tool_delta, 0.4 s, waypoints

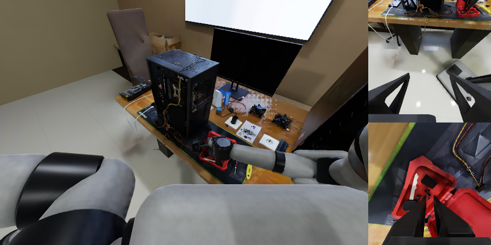R 158 607 360, 10 98 17, -2 -17 99, 16. L -336 546 139, 48 61 63, 79 0 -61, 89. Base. Camera 634, 0 72 70, 100 0 0

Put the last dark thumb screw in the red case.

R501501494499501500501 L499500500500500500501 B500500500
